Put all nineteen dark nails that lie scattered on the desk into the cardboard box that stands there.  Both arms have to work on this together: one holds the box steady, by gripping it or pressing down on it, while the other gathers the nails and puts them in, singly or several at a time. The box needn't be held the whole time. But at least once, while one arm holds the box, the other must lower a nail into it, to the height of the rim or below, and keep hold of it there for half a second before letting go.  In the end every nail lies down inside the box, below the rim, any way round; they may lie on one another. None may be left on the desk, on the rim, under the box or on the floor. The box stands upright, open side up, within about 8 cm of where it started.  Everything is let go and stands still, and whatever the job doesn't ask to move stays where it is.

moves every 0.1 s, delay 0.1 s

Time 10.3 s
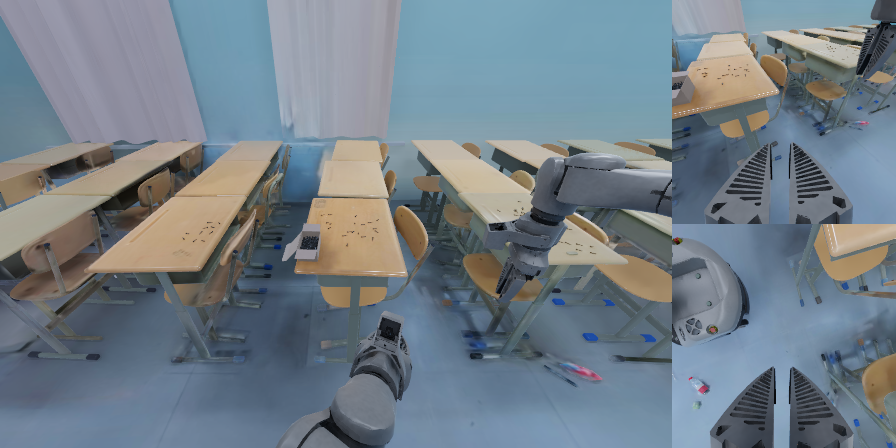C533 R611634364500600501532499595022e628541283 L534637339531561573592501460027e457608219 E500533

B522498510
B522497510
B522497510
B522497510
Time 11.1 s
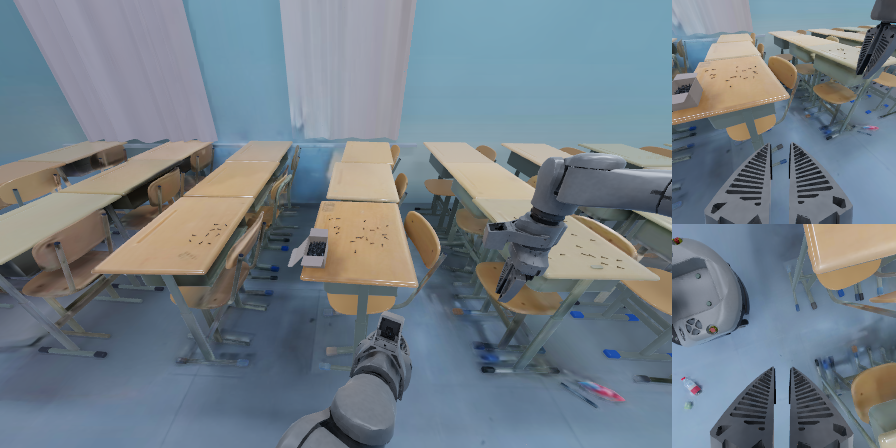C534 R611634364500600501532500595022e628541283 L534637339532561573591501459027e457608219 E500533

B522498510
B522498510
B522498510
B522498510
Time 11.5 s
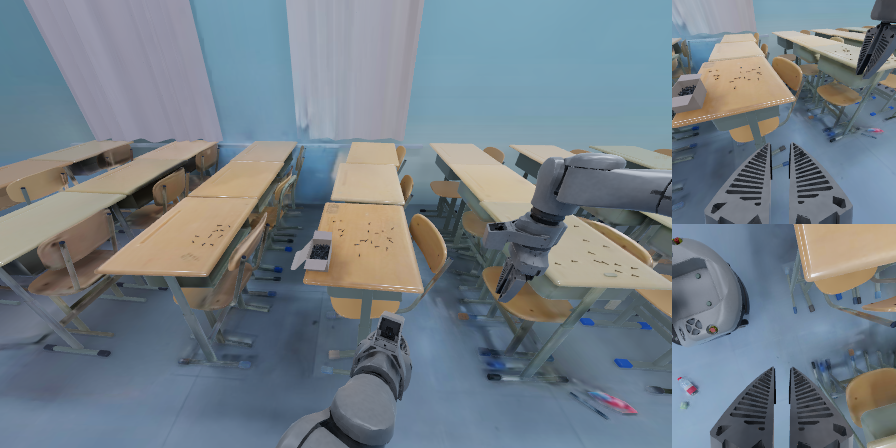C534 R612631368500600501531500595022e630538288 L535634342530561573592501461027e460605221 E500533

B522498510
B522498510
B522498510
B522498510
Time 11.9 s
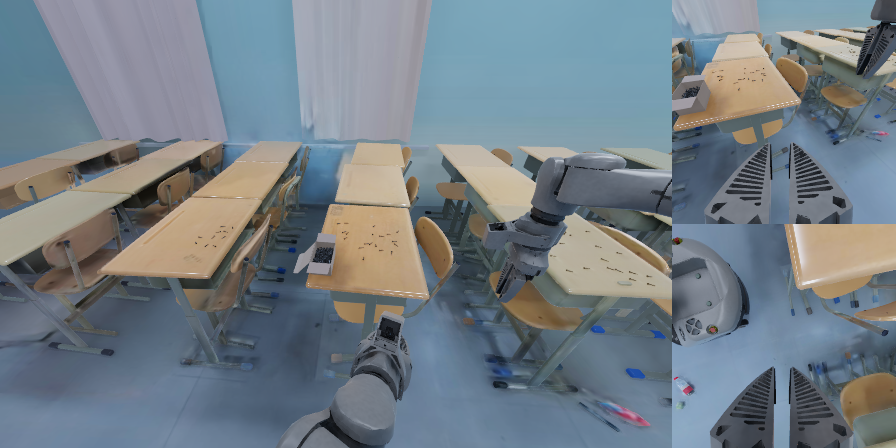C533 R610632366500600501533500595022e626539284 L533635341532561572591501459027e455606222 E500533

B522499510
B522499510
B522499510
B522499509
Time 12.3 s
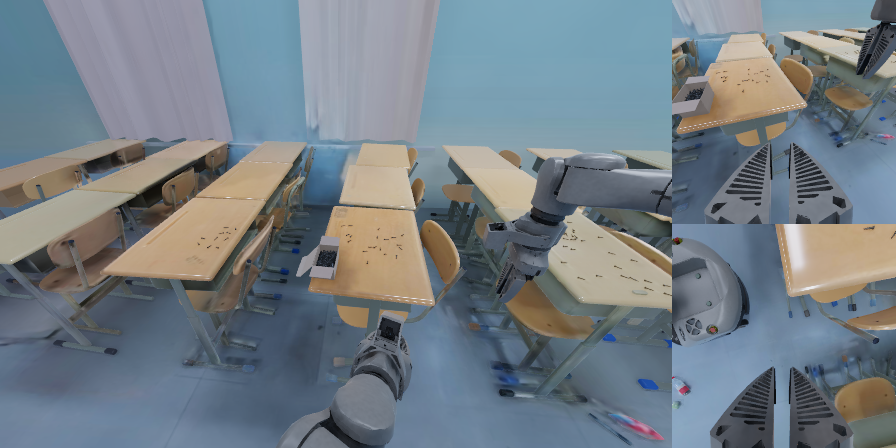C533 R613630366500600501534500594022e628538284 L535634342533561572591501458027e456604224 E500533

B522500510
B522500510
B522500510
B522500510
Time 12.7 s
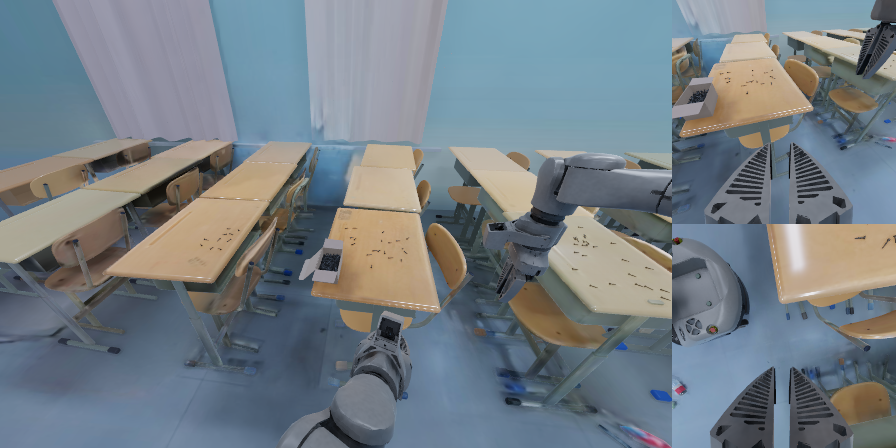C533 R610633366500600501532500595022e627541285 L533637340531561573592501460027e456608221 E500533

B522500510
B522500510
B522500510
B522500510
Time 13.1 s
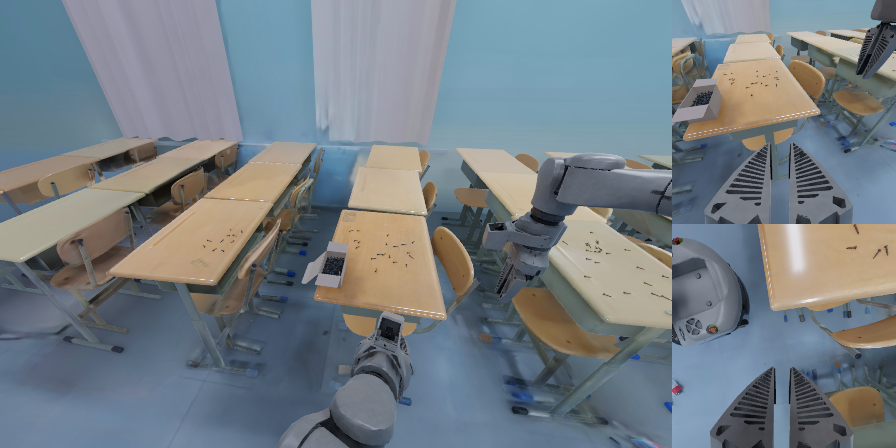C533 R610634364500600501532500595022e627541283 L533637339532561573591501459027e456608219 E500533

B522500510
B522500510
B522500510
B522500510
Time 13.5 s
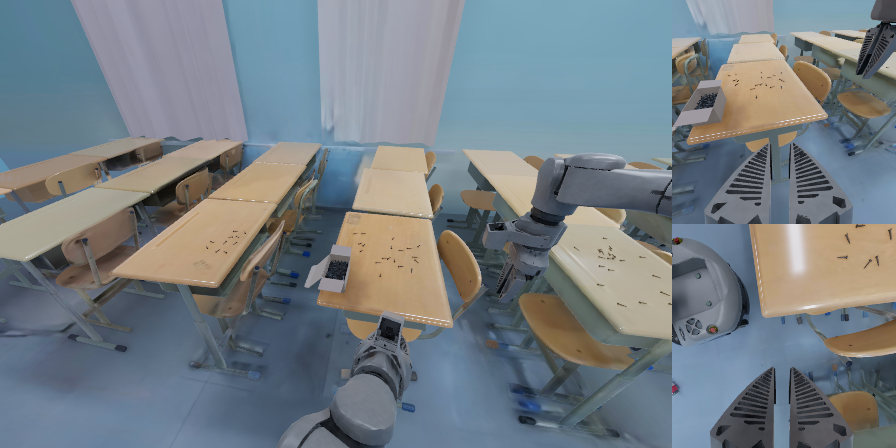C533 R609635362500600501534500594022e624542281 L531638338533561572591501458027e452609220 E500533

B523500510
B523500510
B523500510
B522500510
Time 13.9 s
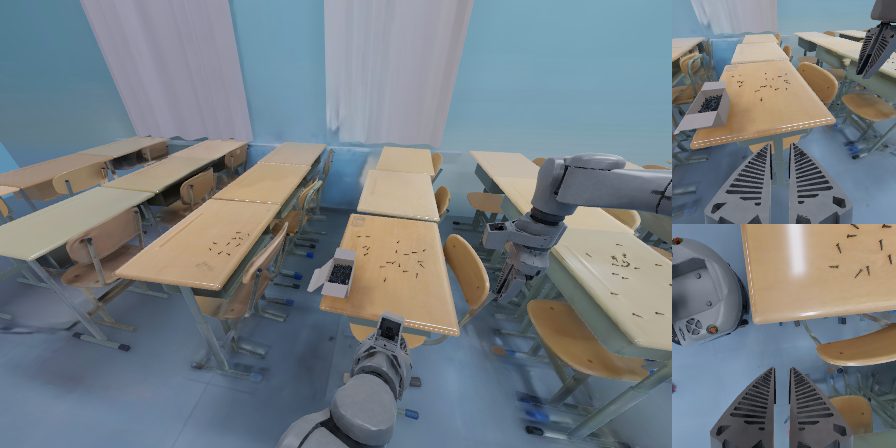C533 R610633363500600501533500595022e625540282 L532636338532561573591501459027e454607219 E500533

B522500510
B522500510
B522499510
B522499510
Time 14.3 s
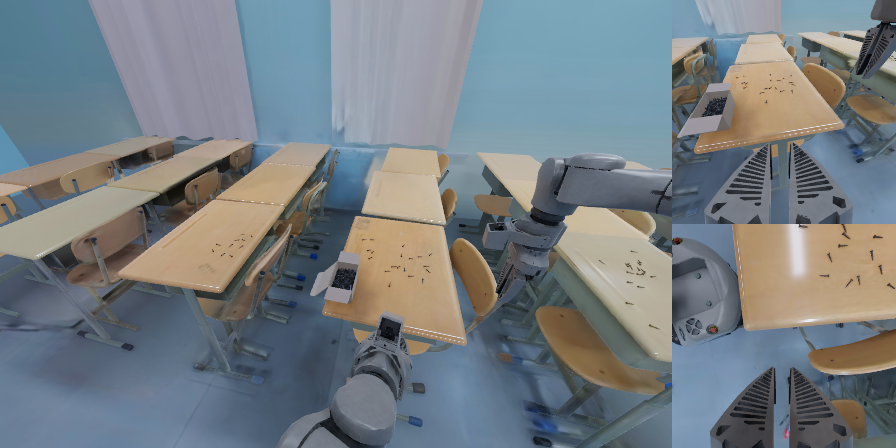C533 R610631366500600501533500595022e626539285 L532635341532561573591501459027e455606222 E500533

B522499509
B523500509
B523500510
B523500510
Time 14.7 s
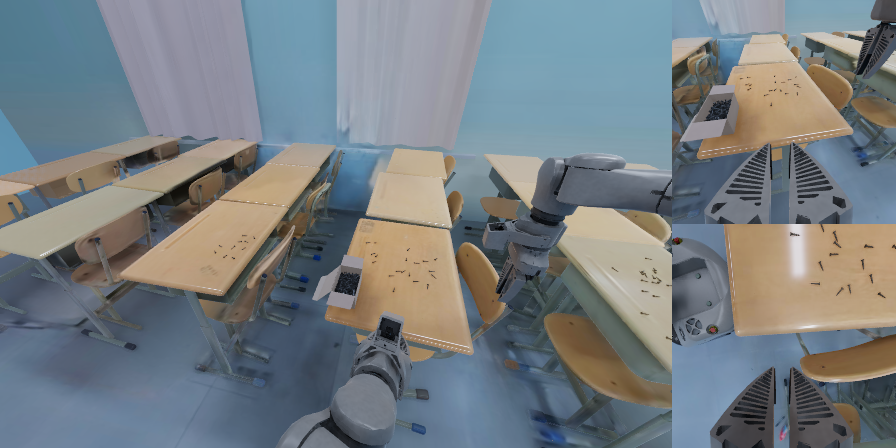C533 R613632361500600501533500594022e628539280 L535635337533561572591501458027e456606218 E500533

B522500510
B522500510
B522500510
B522500510
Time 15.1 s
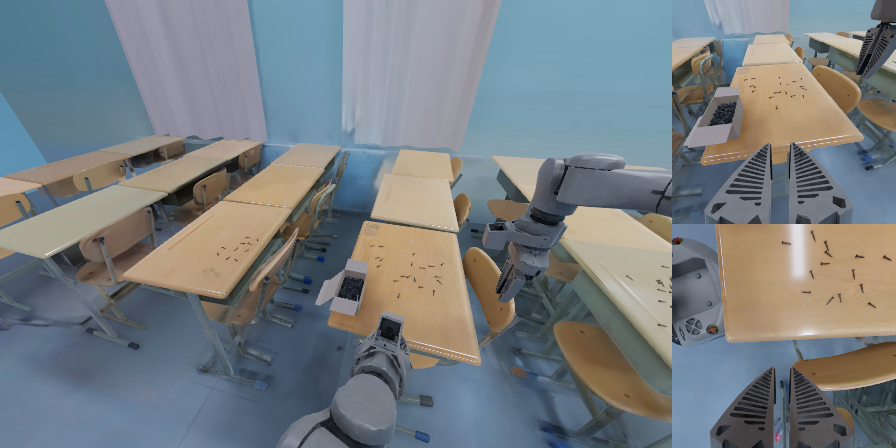C533 R612632365500600501532500595022e629539284 L535635339531561573592501460027e458606219 E500533

B522500510
B523499510
B523499510
B523499510
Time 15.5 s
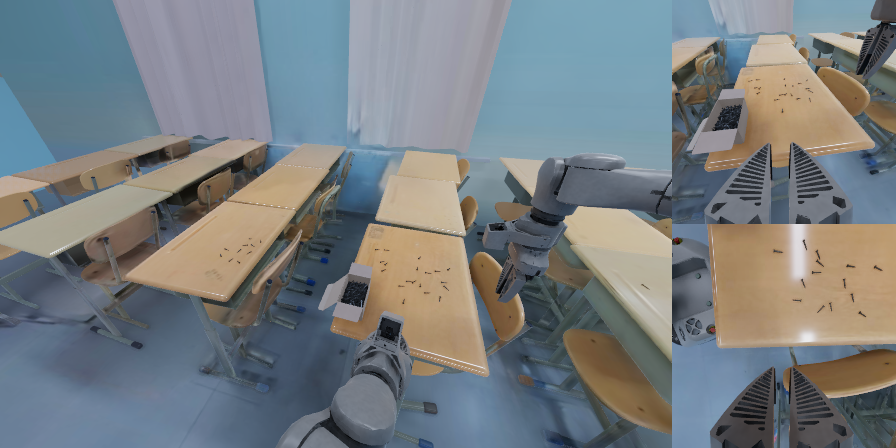C533 R611631366500600501532500595022e627539285 L534635341532561573591501459027e456606221 E500533

B523500510
B522500510
B522500510
B522500510
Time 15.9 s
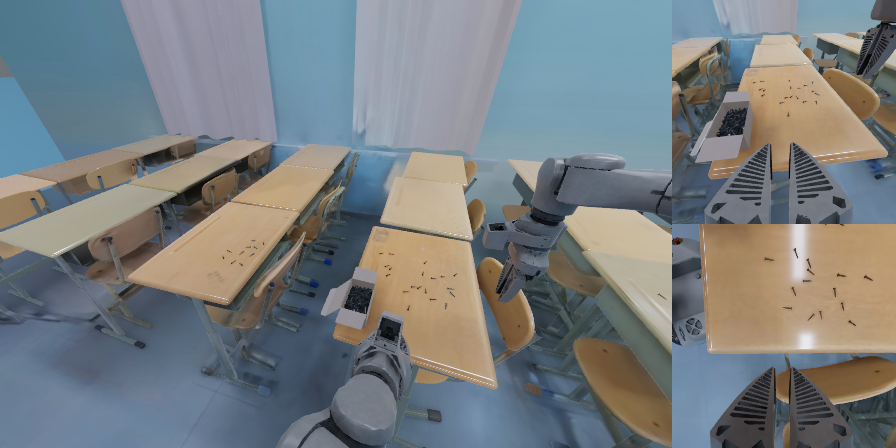C533 R612633365500600501532500595022e628540284 L535636340532561573591501459027e457607220 E500533

B522500510
B522499510
B522499510
B522499510
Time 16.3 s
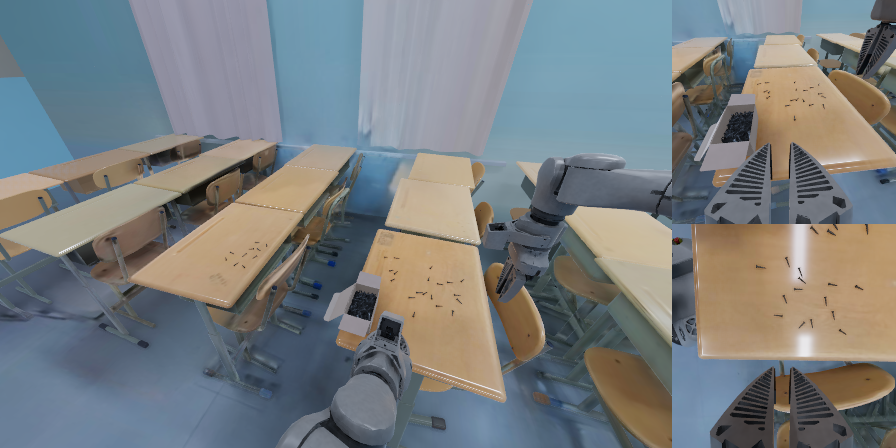C533 R610628365500600501532500595022e627536284 L533632339532561573591501459027e456602220 E500533

B523499510
B523500510
B523500510
B523500510
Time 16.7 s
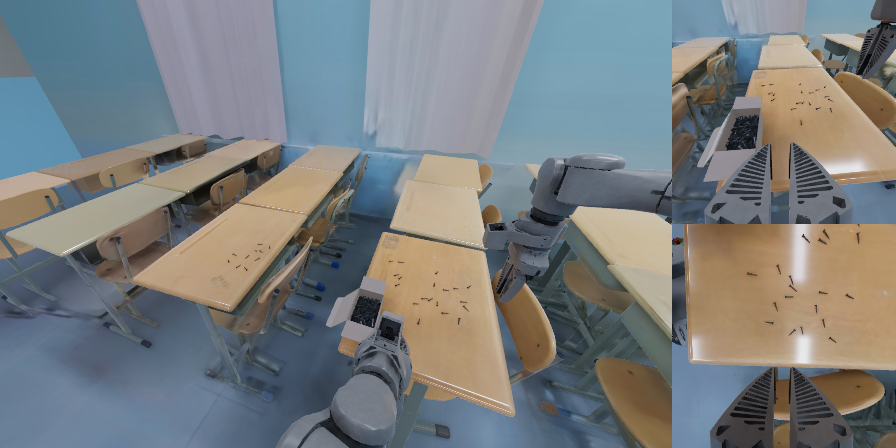C533 R611634364500600501532500595022e627541283 L533637339532561573591501459027e456608220 E500533

B522500510
B522499510
B522499510
B522499510
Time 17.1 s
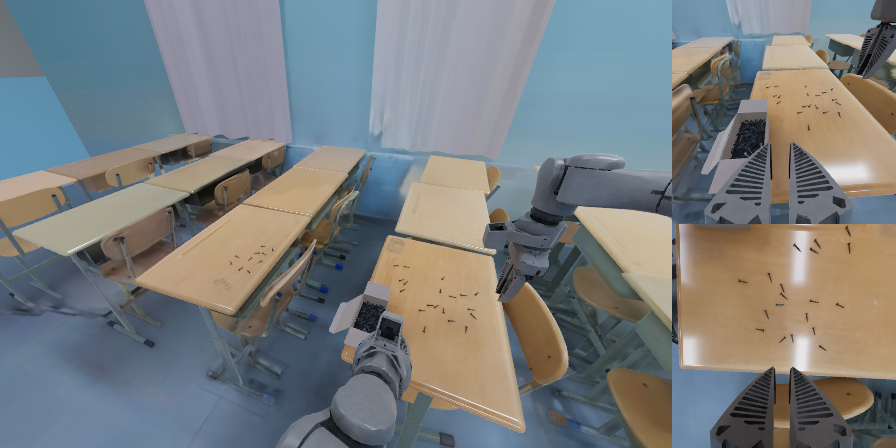C533 R611634363500600501532500595022e627542281 L533638337532561573591501460027e456608218 E500533

B522499510
B523500510
B523500510
B523500510
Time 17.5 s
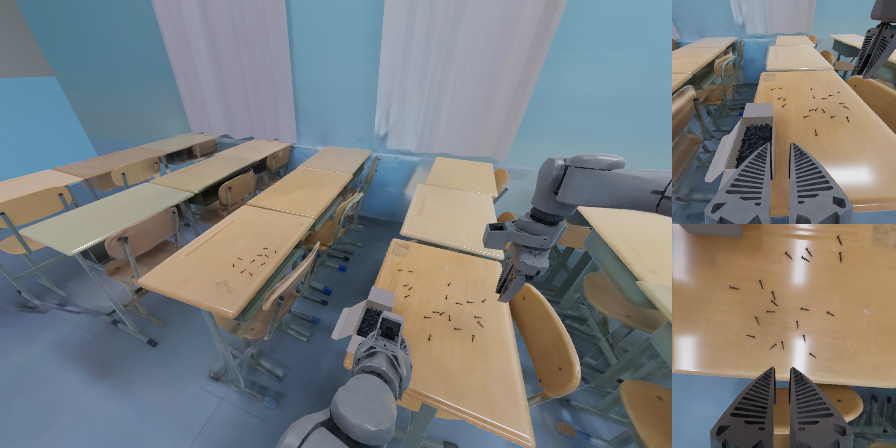C533 R609634369500600501532500595022e626542288 L532638344532561573591501460027e455609224 E500533

B523499510
B522499510
B517499507
B512500504
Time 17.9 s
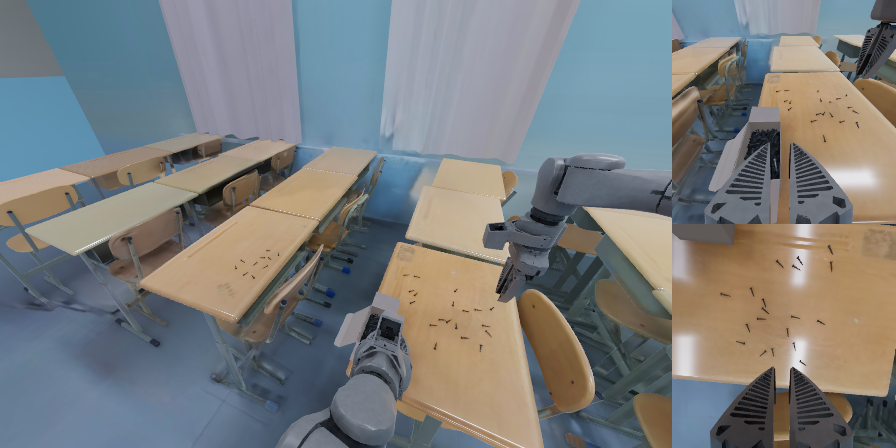C534 R610635361500600501534500594022e624543279 L532639338533561572590501457027e452609220 E500533

B508500502
hold
hold
hold
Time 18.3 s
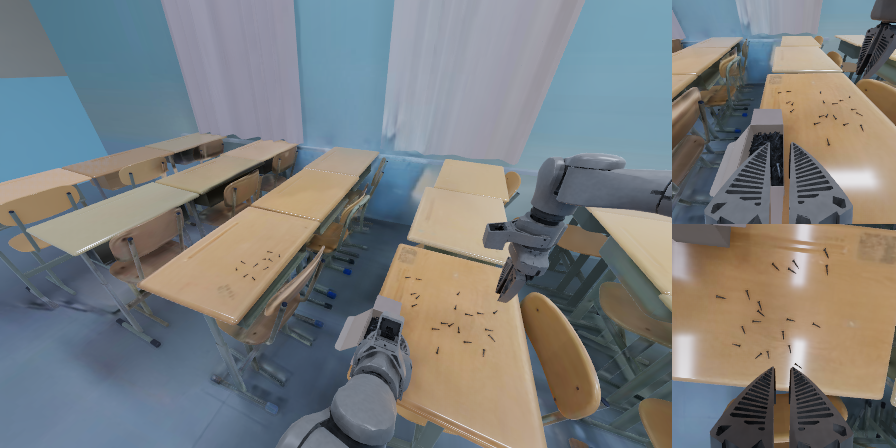C534 R610635360500600501535500594022e624543278 L532639337534561572590501457027e452609219 E498535

hold
hold
E410579
E410579
E452540
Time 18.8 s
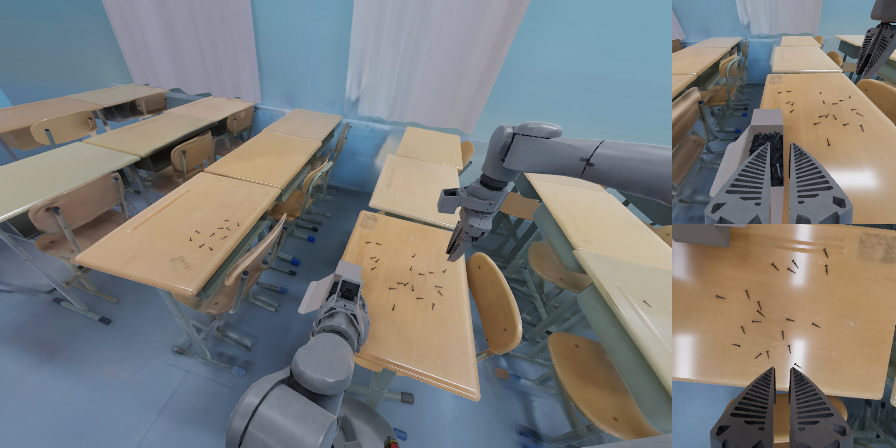C540 R592628373500600501521500598022e618536295 L518632339523561576596501471027e456602211 E489542

E493504
hold
hold
R495502497500498500500 L500501498501501500500
R491504495500496500500 L500503497
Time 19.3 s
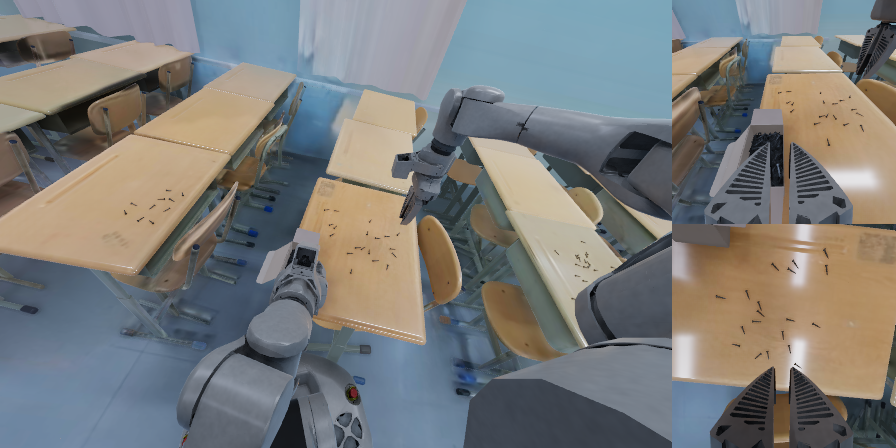C546 R574629381500600501507499600022e610537307 L506632338513561578598501482027e459603203 E482547

R480509490499493500500 L500511495500502500500
R471513485499492499500 L502516494
R458518479500491499500e492496509 L502520495
R451521475500491500500e489497512 L502521497
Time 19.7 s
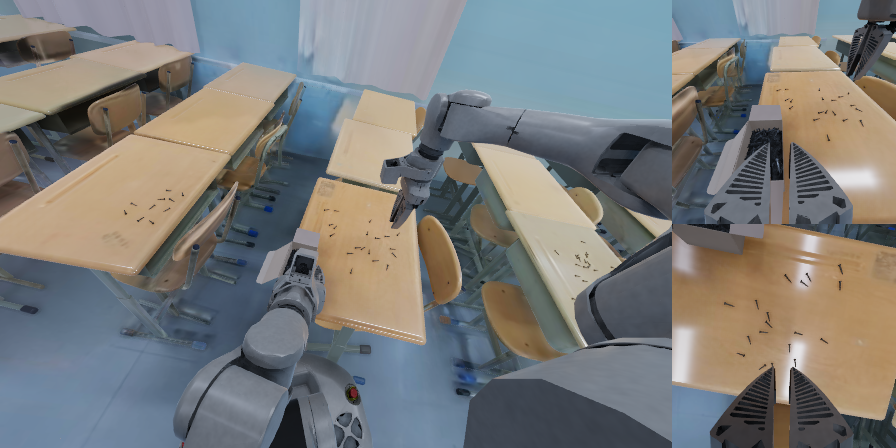C546 R563635375500600499497501600022e607537309 L506637337515560579598501481027e456603200 E482547

R446515480501490500500 L501516499
R447519476500490500500 L501511499
R455520475499491500500 L500506500500501499473
R462516479499492500500 L500503499500501499473
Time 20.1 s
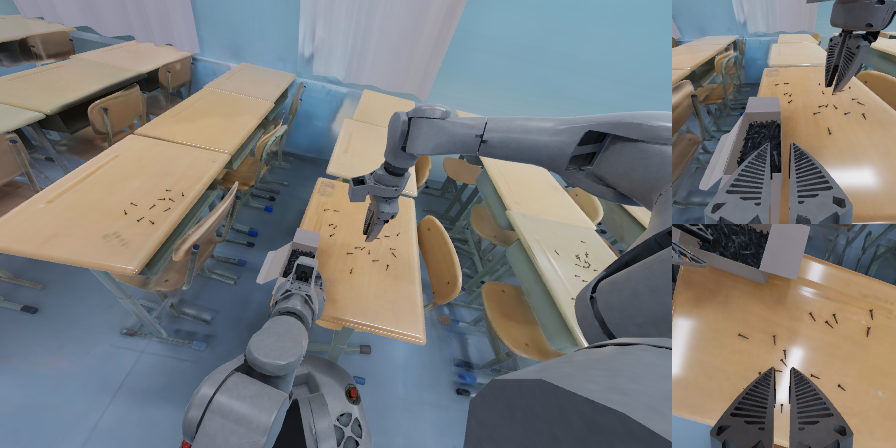C546 R543642367500600500484500599022e602538314 L506642337515560578598501480009e456602198 E482547

R475511486499493500500 L500501499500500500491e504499497
R483507491499494500500 Le505499497
R492509496500497500500e494498505
R498512498e496499503
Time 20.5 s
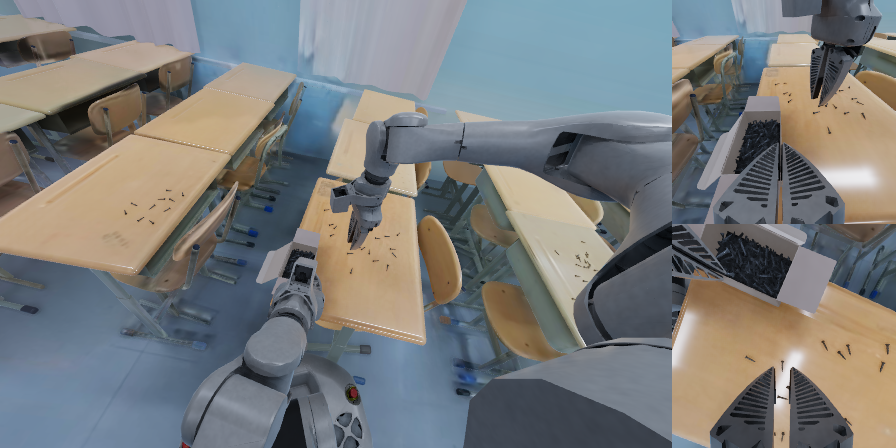C546 R535646363500600499477501597022e598539317 L506642336515560578598501480002e456602198 E482547

R498505502
R499501501
hold
hold
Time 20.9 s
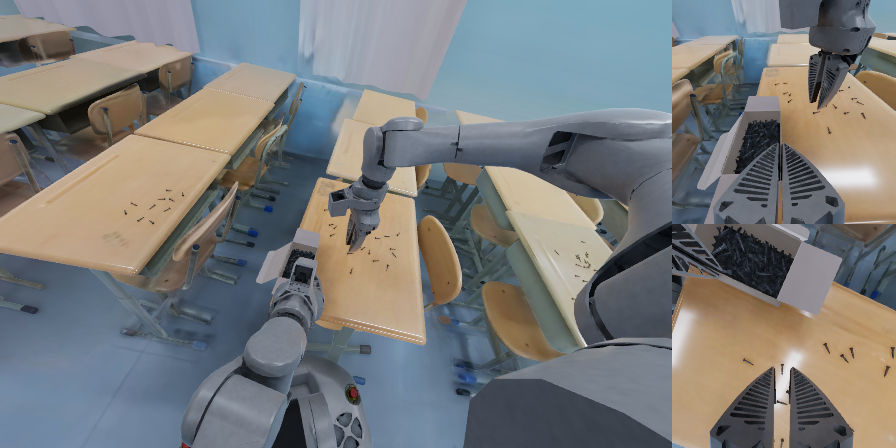C546 R535647364500600500477500597022e598539317 L506642336515560578598501480002e456602197 E482547

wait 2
R500507499
R499511499
R499511498
R499510498
R499510498
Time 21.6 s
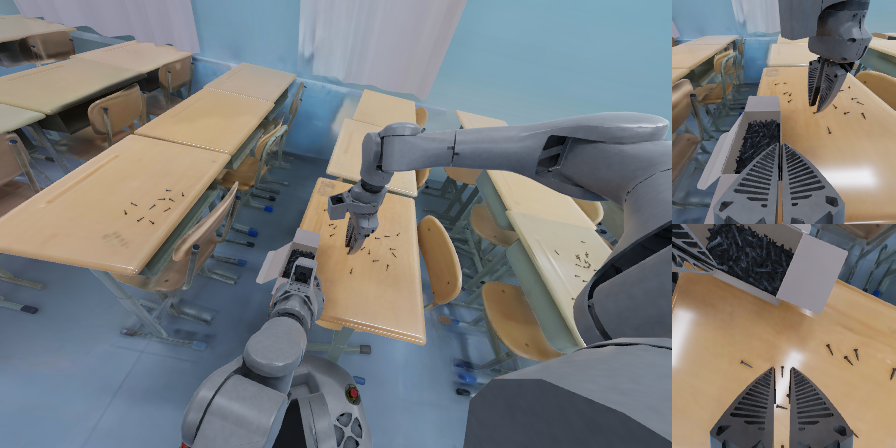C546 R535651364500600500477500597022e597541317 L506642336515560578598501480002e456602197 E482547

R499507498
R499505499
R499505500
R499505500
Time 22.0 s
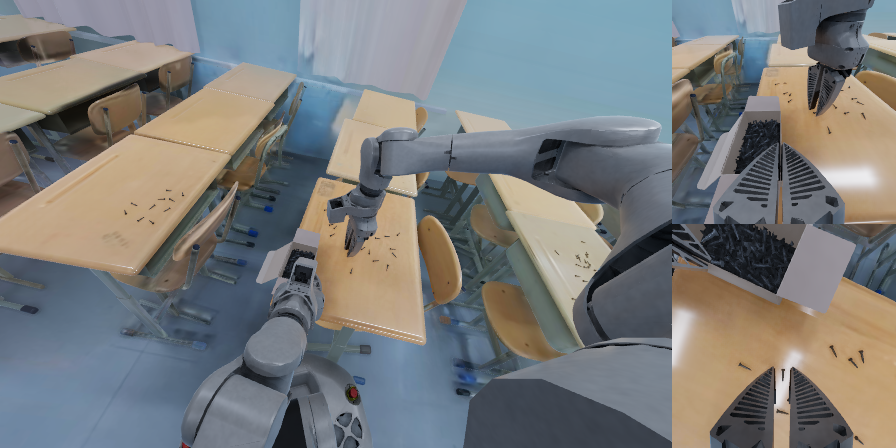C546 R535653364500600500477500597022e597542317 L506642336515560578598501480002e456602197 E482547

R499504499
R499502499
R499501500
hold
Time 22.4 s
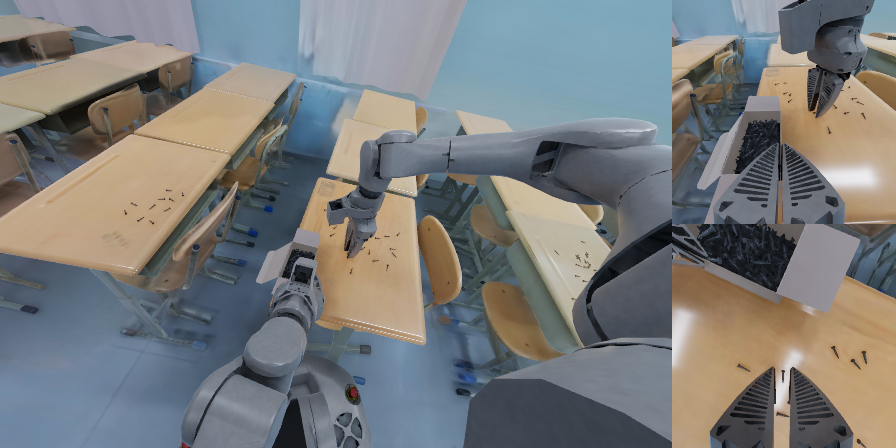C546 R535654363500600500477500597022e597542317 L506642336515560578598501480002e456602197 E482547

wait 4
R500501500500499500478
R500500500500499500478
R501500500500500499494
R501500500500500499495
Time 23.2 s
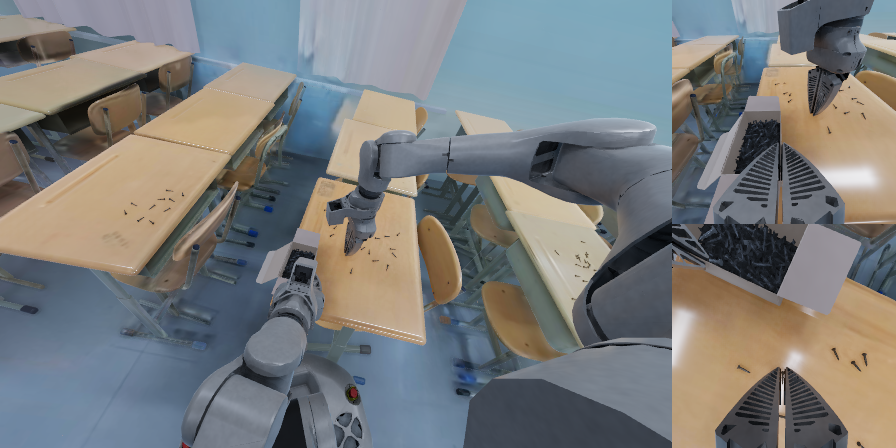C546 R534654363500600500476500597005e597542317 L506642336515560578598501480002e456602197 E482547

R502500501500500500495
R502500501
R501499500
R500497500
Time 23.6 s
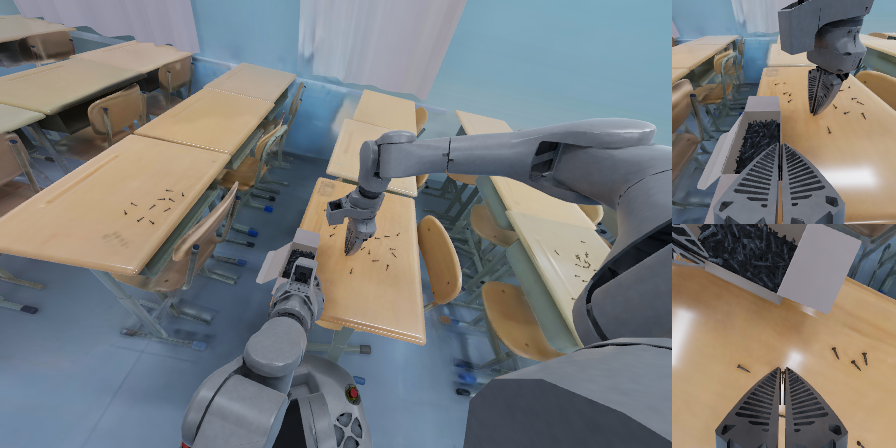C546 R535654363500600500476500597005e597542317 L506642336515560578598501480002e456602197 E482547

R500491500
R500486501
R500484501
R500484501
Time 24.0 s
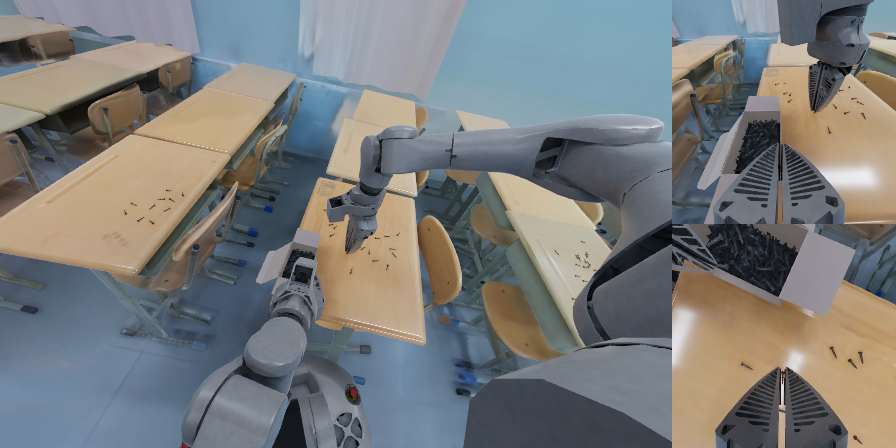C546 R535650363500600499476501597005e597541317 L506642336515560578598501480002e456602197 E482547

R500489501
R501495502
hold
hold
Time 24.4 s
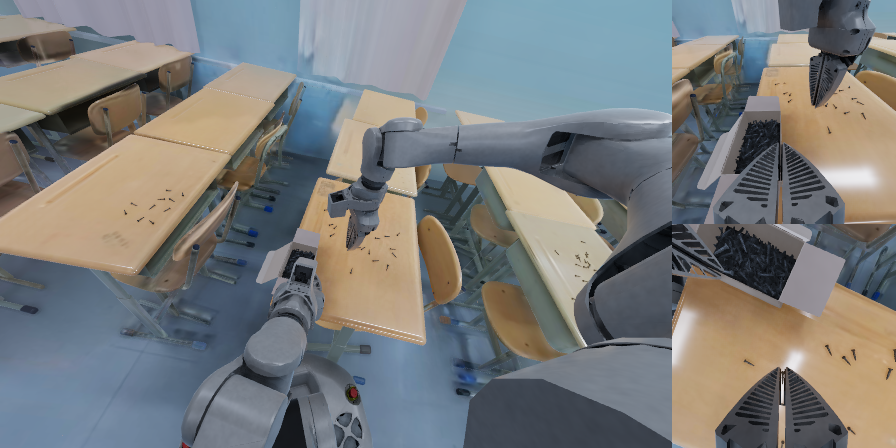C546 R535647363500600500476500597005e597539318 L506642336515560578598501480002e456602197 E482547

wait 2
R496496498
R491493497500498500495
R479484493500497500495
R470477490500496500495
R461473487500496500495
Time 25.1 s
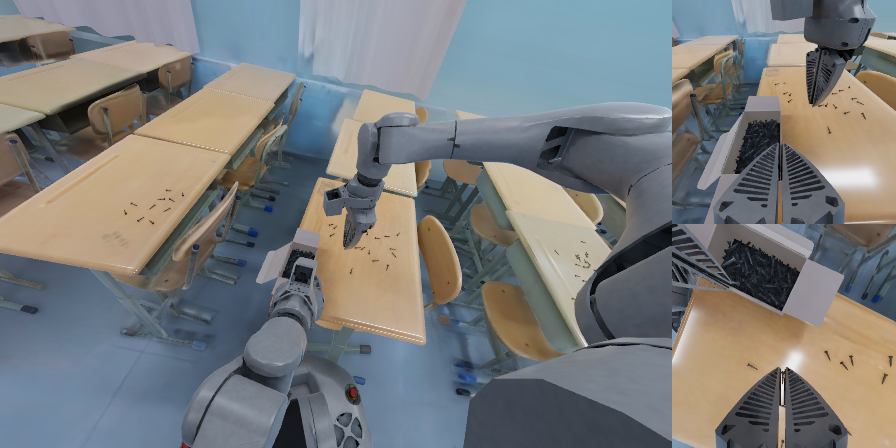C546 R529642361500600499473501596005e594537320 L506642336515560578598501480002e456602197 E482547

R457474486500496500495
R453481483501495500495
R450489482500495500495
R455499482500495500495e464496514
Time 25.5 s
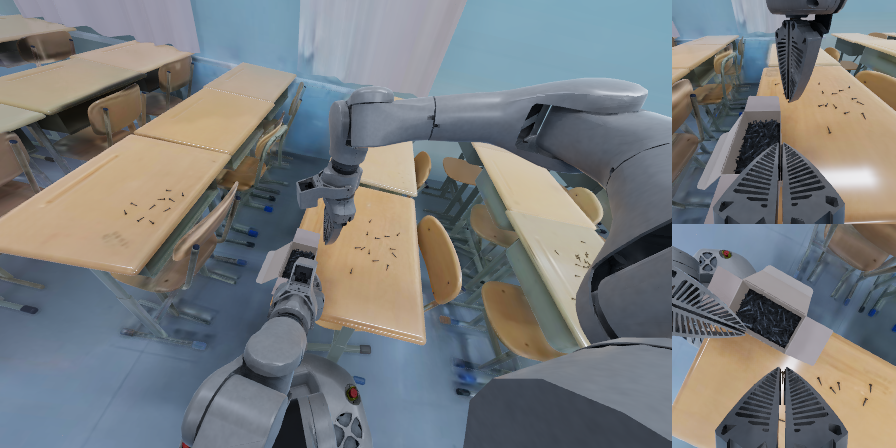C546 R511634355500600500468500595005e583535326 L506642336515560578598501480002e456602197 E482547

R462507484500495500495e468499510
R473514491500495500495
R480522493500496500495
R489522494500497500495
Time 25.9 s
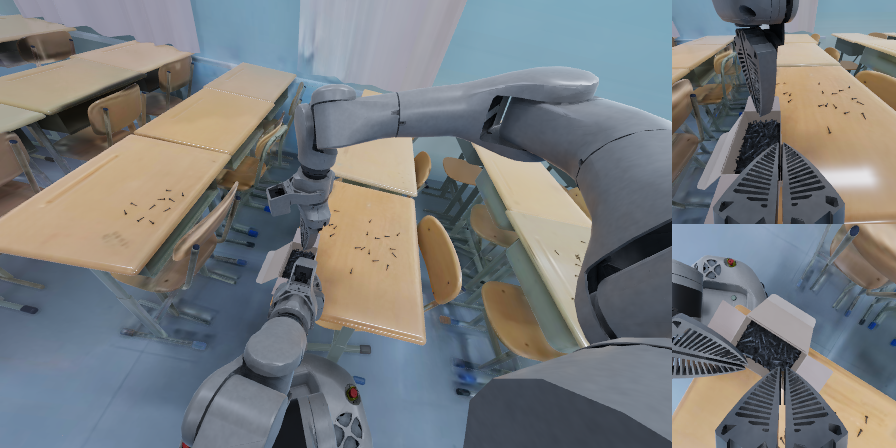C546 R499639352500600500462500593005e573536329 L506642336515560578598501480002e456602197 E482547

R495518495499497500495
R498510498
R498505499
R499502499
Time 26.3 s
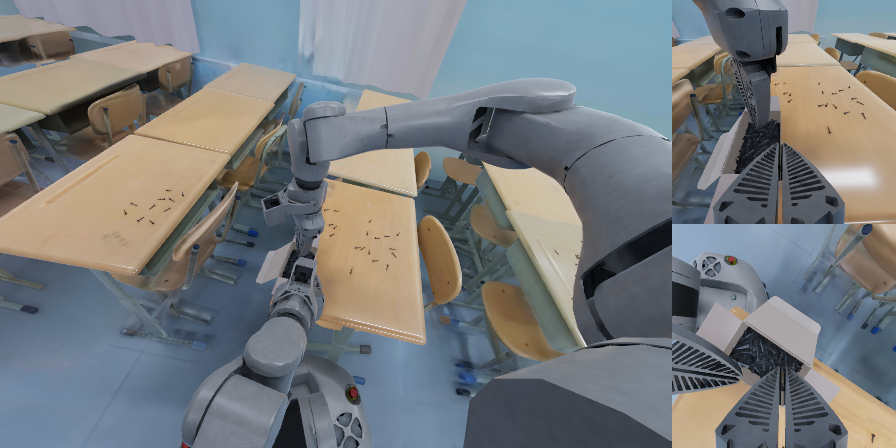C546 R498643351501600500460500592005e571539329 L506642336515560578598501480002e456602197 E482547

R499502498
R499501498
R499501499
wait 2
R500501499500500500514
R500500500500500500509
R500500500500500500508
hold
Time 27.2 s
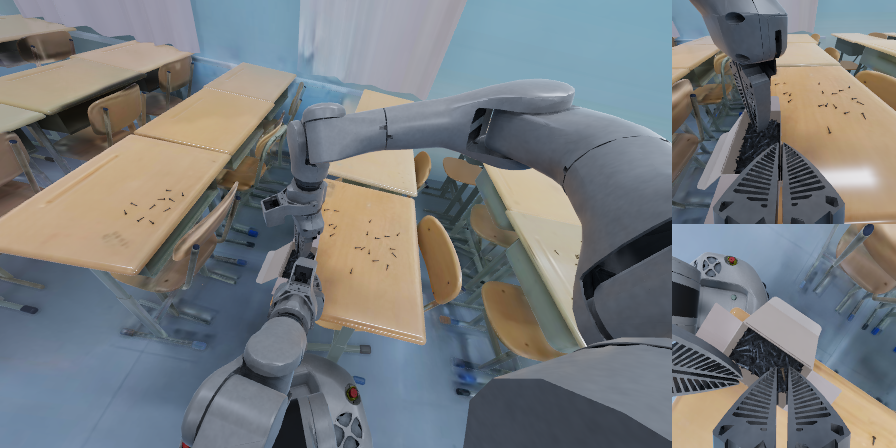C546 R498644351500600500460500592013e571539329 L506642336515560578598501480002e456602197 E482547

hold
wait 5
R500493500500499500500
R500487500500498500500
R502476504500496501500
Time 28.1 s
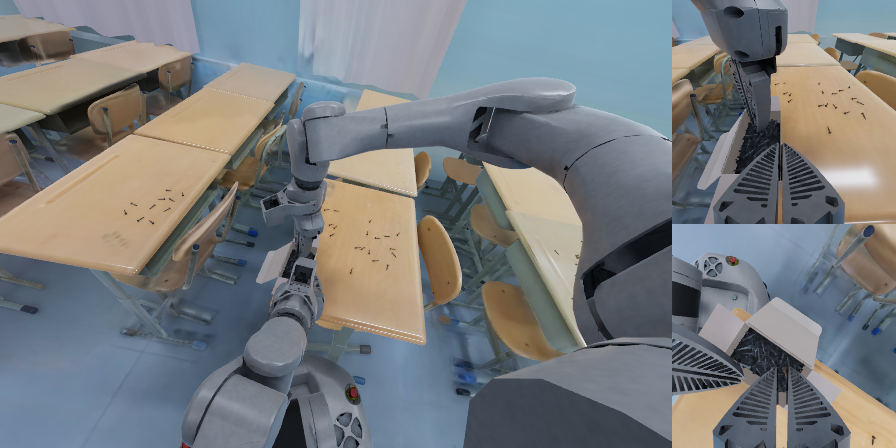C546 R498641350501600499459501591013e572537329 L506642336515560578598501480002e456602197 E482547

R505468508500495501500
R511471518501494500508
R516478526501494500508
R525487538501494501506
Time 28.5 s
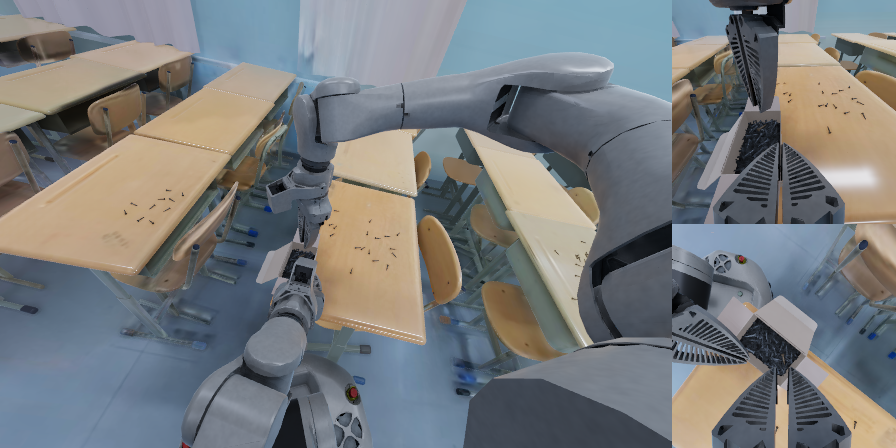C546 R503632355501600499451501587019e576530329 L506642336515560578598501480002e456602197 E482547

R531493546501493501500e520482494
R533497546500493500500e515485495
R527494546501493501500
R523504536501494501500
